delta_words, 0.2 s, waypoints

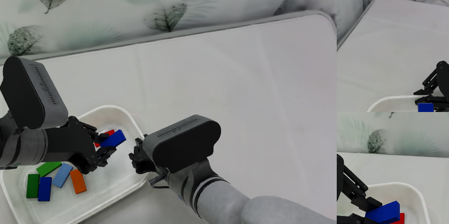R -41 688 264, -47 64 61, 85 14 50, 9. L -102 639 242, 55 78 29, 47 -1 -88, 18. Camera 747, 0 91 42, 100 0 0

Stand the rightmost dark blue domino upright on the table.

R right 1 up 4 near 1 tipnear 1 tipleft 1 open 19 L right 1 down 1 near 3 tipaway 3 tipright 8 close 5
